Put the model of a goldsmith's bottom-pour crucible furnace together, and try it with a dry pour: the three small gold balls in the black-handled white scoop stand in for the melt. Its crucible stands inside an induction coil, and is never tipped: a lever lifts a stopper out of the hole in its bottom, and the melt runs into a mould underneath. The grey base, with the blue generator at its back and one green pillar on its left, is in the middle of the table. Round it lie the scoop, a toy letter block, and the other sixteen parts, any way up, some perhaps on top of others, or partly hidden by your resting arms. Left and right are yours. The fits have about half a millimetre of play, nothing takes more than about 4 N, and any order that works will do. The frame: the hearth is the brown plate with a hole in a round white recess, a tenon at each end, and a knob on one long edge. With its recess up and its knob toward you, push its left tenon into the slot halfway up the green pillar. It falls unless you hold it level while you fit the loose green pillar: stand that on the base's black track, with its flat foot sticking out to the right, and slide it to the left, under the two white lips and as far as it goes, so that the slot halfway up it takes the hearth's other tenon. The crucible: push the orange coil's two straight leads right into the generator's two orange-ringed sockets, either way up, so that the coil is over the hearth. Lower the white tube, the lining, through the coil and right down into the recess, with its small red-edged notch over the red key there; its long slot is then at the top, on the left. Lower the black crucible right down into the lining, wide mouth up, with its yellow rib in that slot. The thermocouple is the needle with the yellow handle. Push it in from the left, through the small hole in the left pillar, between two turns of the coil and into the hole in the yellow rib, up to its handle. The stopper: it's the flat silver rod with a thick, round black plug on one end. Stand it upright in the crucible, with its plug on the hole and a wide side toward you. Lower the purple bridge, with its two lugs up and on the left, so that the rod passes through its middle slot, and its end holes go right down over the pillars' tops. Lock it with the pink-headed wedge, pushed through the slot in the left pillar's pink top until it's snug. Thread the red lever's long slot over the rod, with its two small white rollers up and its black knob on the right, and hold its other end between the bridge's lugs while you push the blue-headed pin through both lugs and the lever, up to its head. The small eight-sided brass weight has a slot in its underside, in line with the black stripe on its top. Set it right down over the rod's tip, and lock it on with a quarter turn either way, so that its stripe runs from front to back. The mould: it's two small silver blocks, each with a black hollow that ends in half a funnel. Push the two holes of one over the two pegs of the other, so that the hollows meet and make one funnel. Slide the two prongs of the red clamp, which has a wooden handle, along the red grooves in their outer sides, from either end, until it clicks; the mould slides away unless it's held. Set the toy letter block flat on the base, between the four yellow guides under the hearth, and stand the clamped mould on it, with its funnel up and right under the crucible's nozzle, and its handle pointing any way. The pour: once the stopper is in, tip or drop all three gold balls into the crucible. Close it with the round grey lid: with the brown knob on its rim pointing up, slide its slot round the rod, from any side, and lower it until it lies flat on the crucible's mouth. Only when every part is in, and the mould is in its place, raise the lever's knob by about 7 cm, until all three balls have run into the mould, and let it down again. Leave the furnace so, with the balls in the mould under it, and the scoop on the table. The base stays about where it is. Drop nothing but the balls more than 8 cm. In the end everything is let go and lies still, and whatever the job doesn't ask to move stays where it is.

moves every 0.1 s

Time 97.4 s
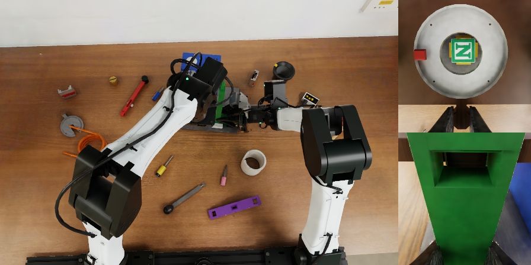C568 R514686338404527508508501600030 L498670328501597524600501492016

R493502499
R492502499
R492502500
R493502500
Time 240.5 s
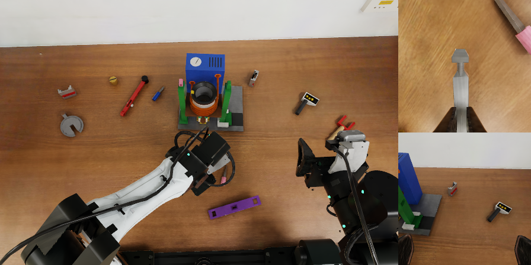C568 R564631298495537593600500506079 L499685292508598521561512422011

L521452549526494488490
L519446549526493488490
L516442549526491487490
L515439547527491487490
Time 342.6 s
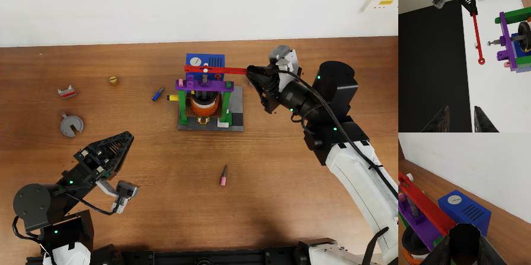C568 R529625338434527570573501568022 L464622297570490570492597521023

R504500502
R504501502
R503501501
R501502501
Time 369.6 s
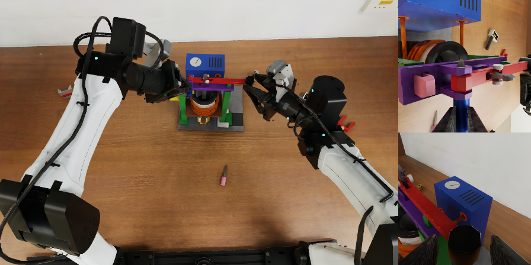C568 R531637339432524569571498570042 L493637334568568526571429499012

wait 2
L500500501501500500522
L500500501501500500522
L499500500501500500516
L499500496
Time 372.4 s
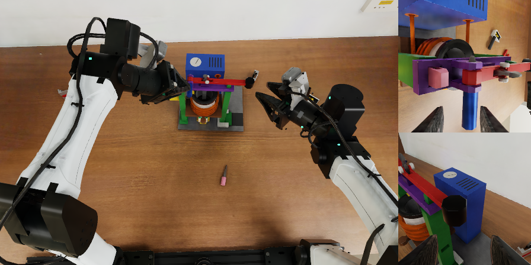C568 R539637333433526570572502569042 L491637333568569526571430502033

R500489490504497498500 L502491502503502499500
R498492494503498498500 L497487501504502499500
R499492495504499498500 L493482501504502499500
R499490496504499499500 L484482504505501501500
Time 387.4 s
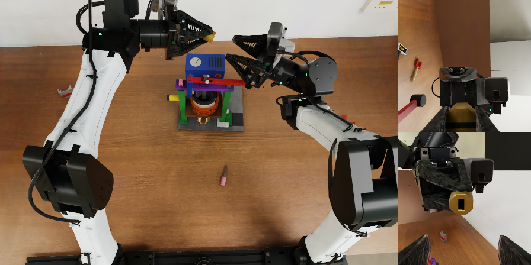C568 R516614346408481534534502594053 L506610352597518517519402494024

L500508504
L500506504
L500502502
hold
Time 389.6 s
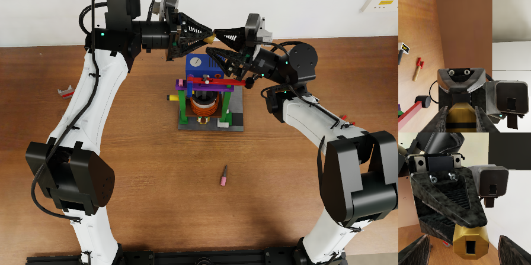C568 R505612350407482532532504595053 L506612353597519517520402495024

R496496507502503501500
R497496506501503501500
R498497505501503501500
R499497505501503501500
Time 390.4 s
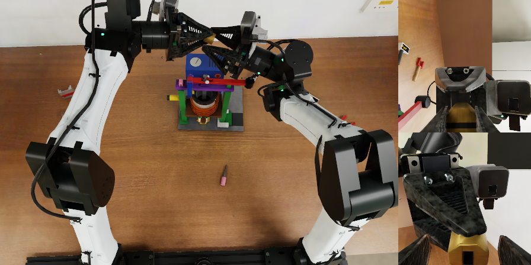C568 R503612351407482533532504595053 L506612353597519517520402495024

R501497503502502501500
R502497502501502501460
R501497501501501501460
R501498501501501500468
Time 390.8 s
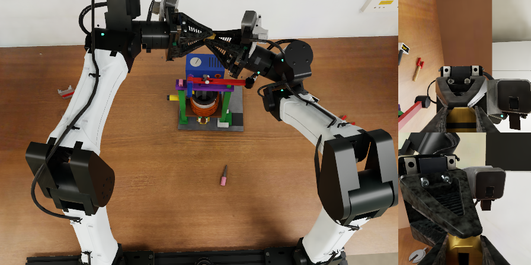C568 R503612351408481534534503594024 L506612352597519517520402495024

R501498500501501500477
R501498500501501500477
R501498500501501500477
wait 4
L500500500500499500514
L501500500500499500512
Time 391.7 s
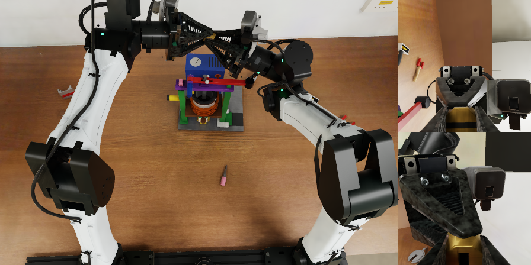C568 R503612352408481534535502594024 L506612353597518517520402494030

L500500500500499500510
L499502499
R499500498 L499502499
R499500498 L500502499
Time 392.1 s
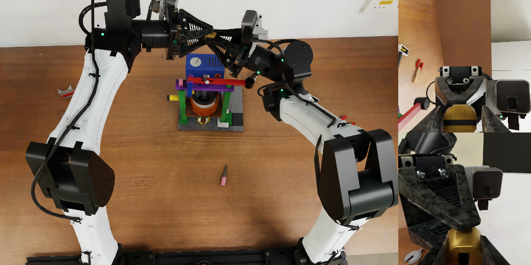C568 R504612352408481535536502593024 L506612353597518517519402494035

R499500498 L495502499
R499500498 L489500500
R500498497498500502490 L480497498
R501497497497502503490 L470494496
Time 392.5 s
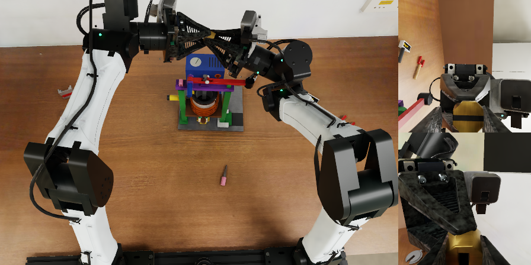C568 R502612351408481534534502594024 L504613352597519517520402499035

R505494497494508507490 L465488494504499501500
R512491498492514510490 L462485494507497502500
R518485498491518513490 L479482491510494506518
R519482495492519514490 L499478485512492509518
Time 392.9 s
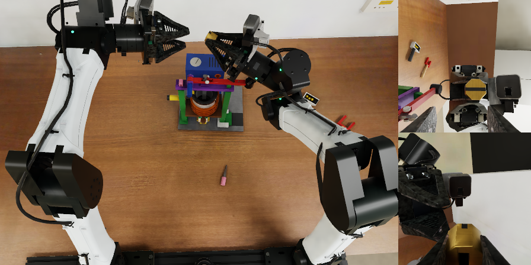C568 R505611351414477546544512589024 L492611350595523523523403501049

R515486495493516512490 L510479480510487511509
R513491497494513510490 L513487482507483511500
R510495499496508507490 L509495486502478509500
R507498499497505505490 L503500490500475507500
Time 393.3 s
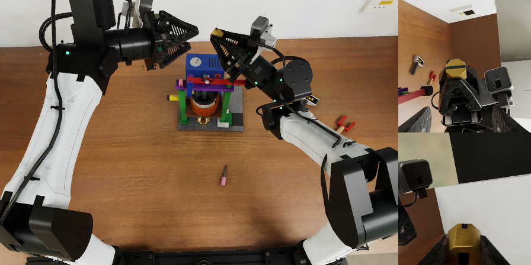C568 R507608350422473557553520582024 L497603342588527540533406492053

R504499497498503503490 L498502492499474504500
R503499496 L496502494499475502500
R502499495 L495504499498480501500
R502498494 L499508506497485501500
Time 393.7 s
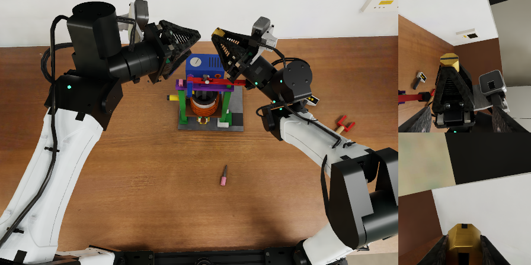C568 R508609351424473559554522581024 L497600337578527557535407496053

R501497495 L502511511497489501500
R500497496 L506513512497492501500
R500499498 L505511509497494501500
L505512509498496501500
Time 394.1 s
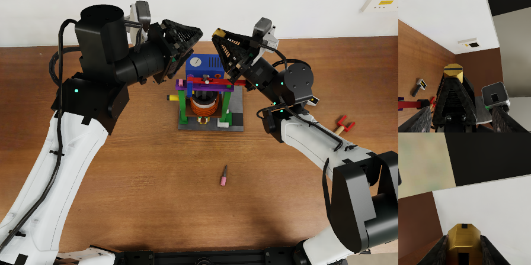C568 R508608349424472559554522581024 L498600339573527562535406498053

L506513510498497501500
L508514511497498501500
L507515510497499502500
L506515510497499502500
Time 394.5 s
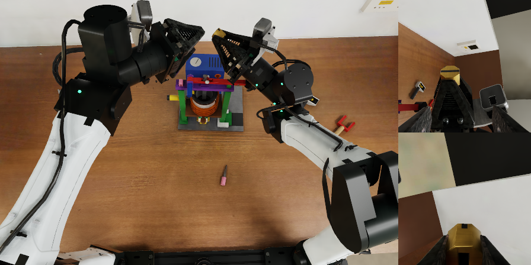C568 R508608349424472559554522581024 L499600339573526564535406498053

L505515510497499502500
L505515510497499502500
L505515509497499501500
L505515509497500501500
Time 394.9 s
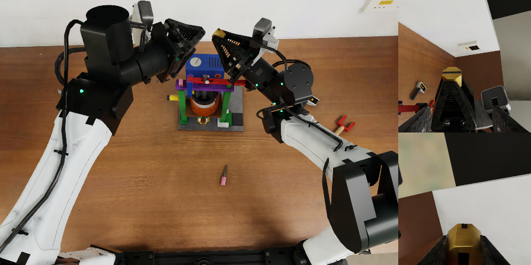C568 R508608349424472559554522581024 L499601340572527564536407499053

L504513508497500501500
L502508505
L501501502
L500497499
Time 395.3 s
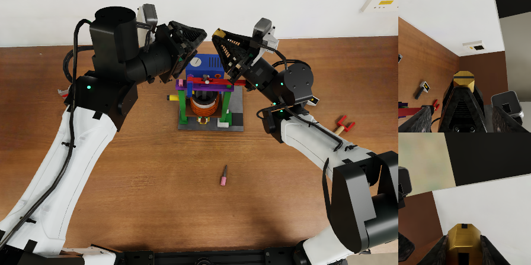C568 R508608349424472559554522581024 L500605342572529563536407502053

L500497499
L500497499
L500497499
L500497499
L500497499
L500497499
L500497499
L500497499
L504498503
L508500507
L513504513
L514511517
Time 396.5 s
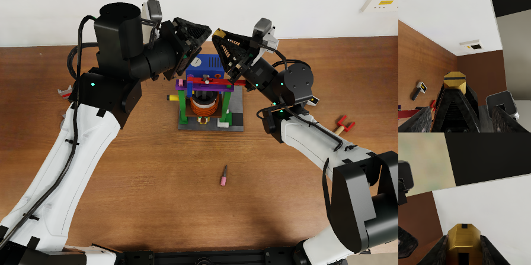C568 R508608349424472559554522581024 L503604343573528563536407500053

L513513518
L510510515
L508505513
L507503511
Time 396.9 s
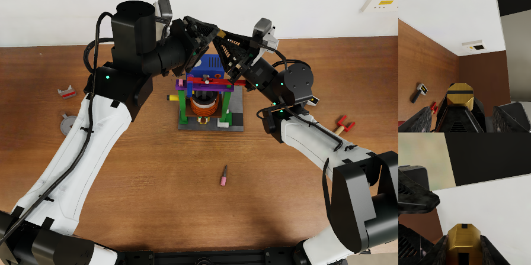C568 R508608349424472559554522581024 L506606347573529562537407501053

L507504511
L506506510
L506506510
L504505509
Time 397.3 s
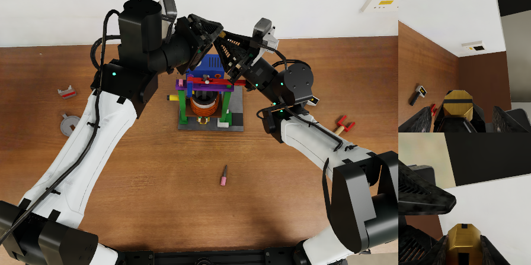C568 R508608349424472559554522581024 L508607348572529562537407501053

L504504508
L503504507
L503504506
L502504506
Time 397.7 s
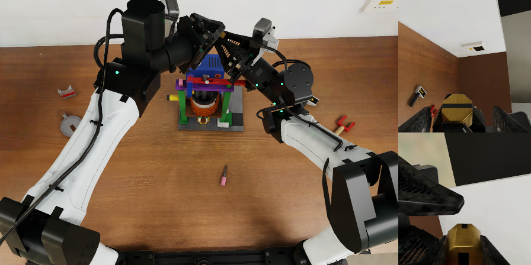C568 R508608349424472559554522581024 L509607349572529563537407501053

L501504505
L501503505
L501503505
L500504505
L500504504500500500460
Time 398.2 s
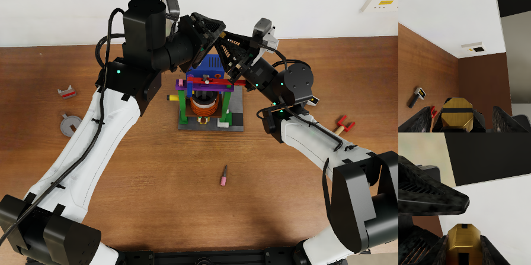C568 R508608349424472559554522581024 L510608350572529563537407501043

L500503502499500500460
L500501501500500500468
R499502500 L499500500500500499475
R499502499 L499500500500500499475
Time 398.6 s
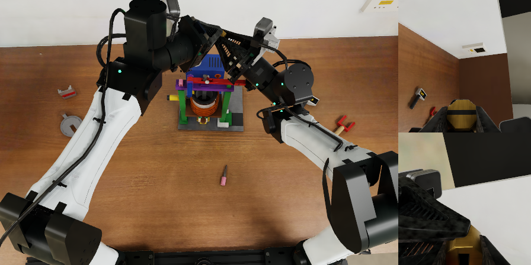C568 R509607350425472559555523580024 L510608350572529563537407501025

R499502500 L500500500500500500475
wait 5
R499501500500499499514
R499501500500499499512
R499501500500499499510 L500500500500500499477
L500500499500501500477
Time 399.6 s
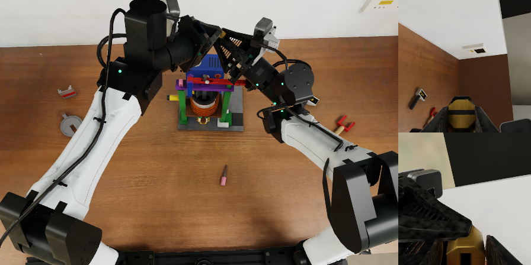C568 R509608350424472559555522581035 L509608351571529564537407502024

L500500499500501500477
hold
R504502498
R508503496
R518507488 L500501499502500502490
R527511480 L501502499504499504490
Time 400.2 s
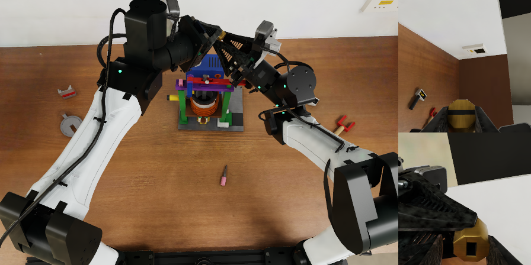C568 R510609347423473557553521582035 L510608351572529564536407501024

R534513474499503499500 L501504500508497509490
R535510470500504499500 L501508500510495513490
R531504472502505499500 L501511500510494514490
R528504471503506497500 L499511499510493515490
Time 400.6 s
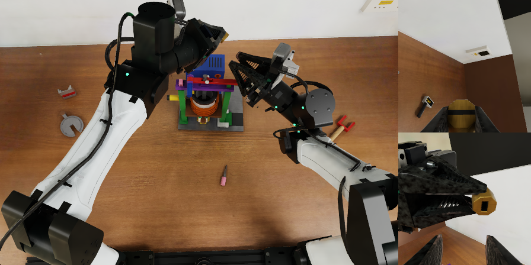C568 R519614337422476557554519582035 L511610351568530567544411495024

R525509470504508495500 L496508499511492515490
R525511466505509493500 L495506498511492516490
R520507477505508495500 L493501497509494513490
R520510478505508494500 L493497495510494513490
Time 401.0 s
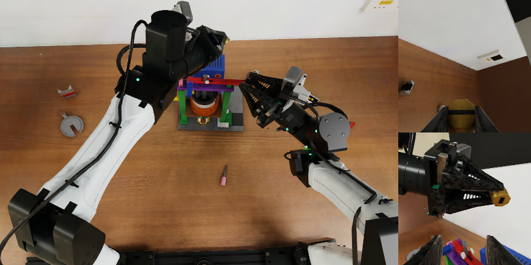C568 R524616326422478559558512581035 L512614352561532573555417491024

R520517476504509494500 L492497494511493514490
R522521470504510492500 L493498493512493515490
R517513481503509495500 L493494493510494512490
R515511485504508495500 L490494492511493515490
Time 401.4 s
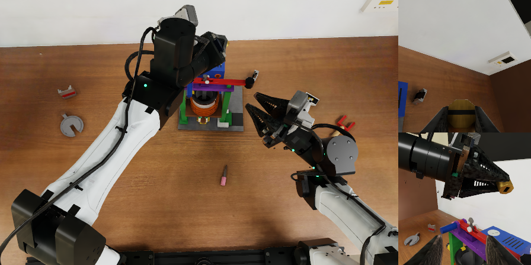C568 R527621317423482561561505579035 L512616352555533577564424487024

R515514487503508496500 L489494491513491518490
R514513491501507497500 L489495489514490522490
R511507498501506499500 L487496489515489524490
R509503503500506500500 L484496489515489525490
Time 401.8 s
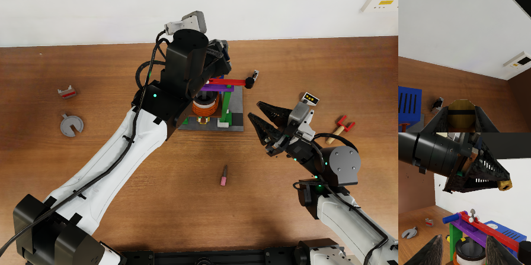C568 R529624313423483562563500578035 L512617350543533584578440483024

R509504504499506501500 L481496489514488526490
R509503504499506501500 L480495488513488527490
R509503504499506501500 L480494486513487527490
R508501504499505501500 L478493485512487527490
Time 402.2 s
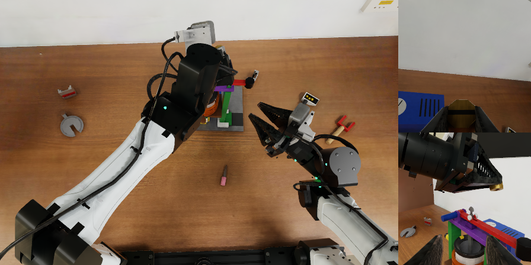C568 R530624313424483563564500577035 L510619348529532590591463484024

R507500504500504501500 L477494483512487527490
R504500503500503501500 L476493483511487527490
R502501502 L476495481509487527490
L478499485507488522490
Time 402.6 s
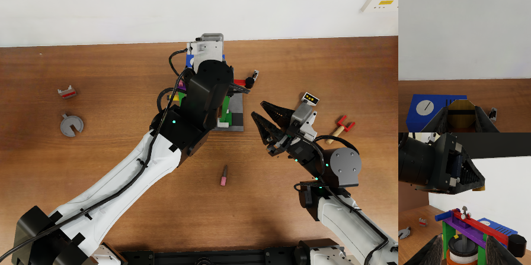C568 R531625314427483566567501574035 L508619344514528595599486490024

L480502488505491516490
L482504490504492512490
L485503490503494509490
L488499490502496507490
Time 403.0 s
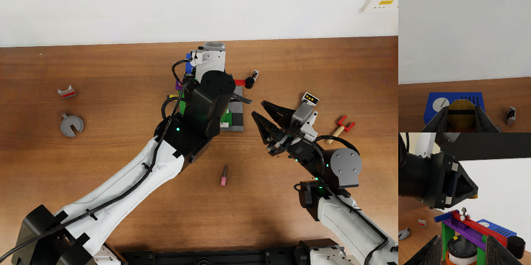C568 R531624314427482566567500574035 L505622343506526596600497494024

L490499491502497505490
R499502500 L491499492502497503490
R499502500 L491501492501497503490
L492500492501497503490
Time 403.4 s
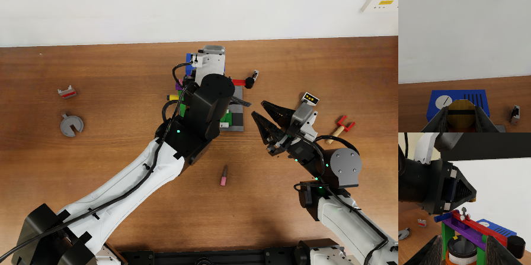C568 R531624314427483566567500574035 L505624343505526596600498495024

L492498492501498503490
L493497492501498502490
L493496493501498502490
L493495493501498502490
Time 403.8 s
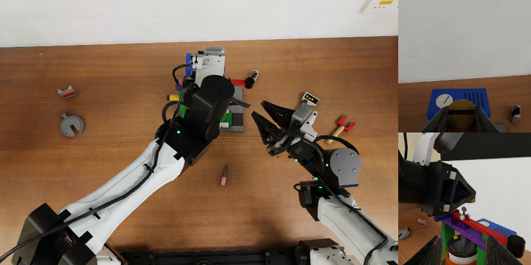C568 R531625314427483566567501574035 L505625342505526596600499495024

L493495493501498502490
L494495494
L496496496
L497499498
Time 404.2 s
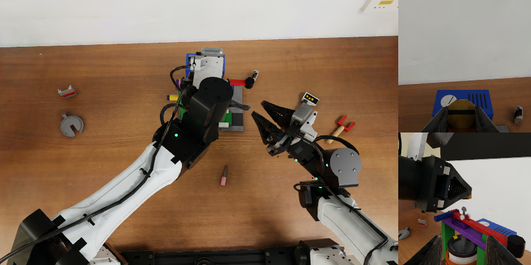C568 R531625314427483566567501574035 L503623341503524597600500497024

L499502499
L500503499
L500501500
hold
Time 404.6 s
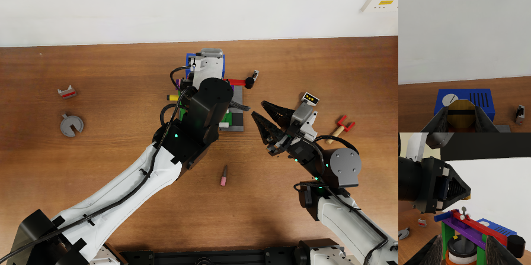C568 R531625314427483566567501574035 L503623341503525597600501497024

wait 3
L500502500501500500490
L501505499502500500490
L500507499503500500490
L500508499504500500490
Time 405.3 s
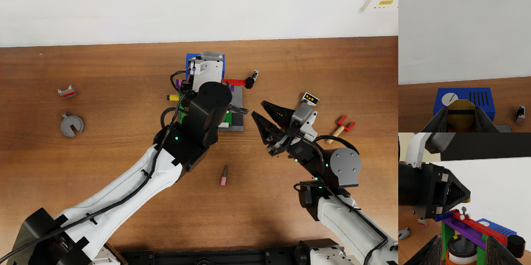C568 R531625314427483566567501574035 L503625340503523597600500497024

L500505499
L501504500
L501501500
hold
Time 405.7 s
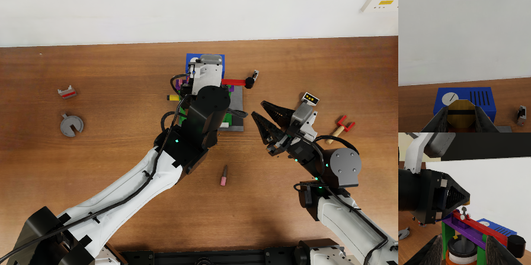C568 R531625314427483566567500574035 L503626340503522598600501497024

hold
hold
hold
hold
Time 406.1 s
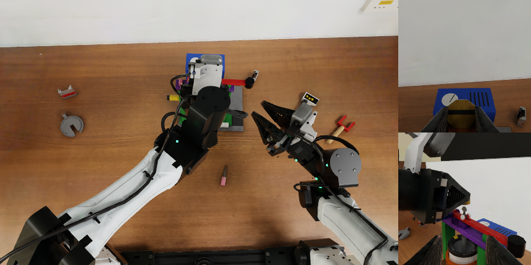C568 R531625314427483566567500574035 L503625340503521598600501497024

hold
L500503501
L500506501
L501508500
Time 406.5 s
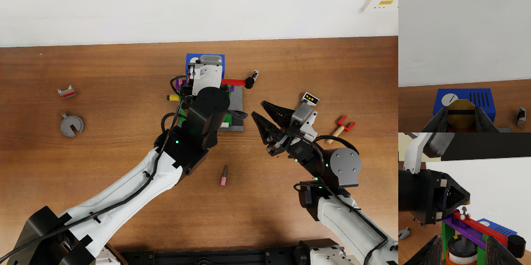C568 R531625314427483566567500574035 L503626340503520598600500497024

L501510500
L501508501
L501507501
L501505502
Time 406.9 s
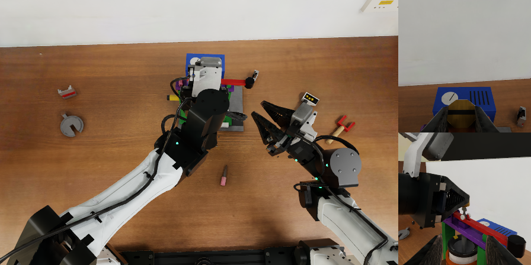C568 R531625314427483566567500574035 L503627340503520598600500497024

L501505501
L501505502
L501505502
L501505501
L501505501
L501505501
L501505501
L501503501
hold
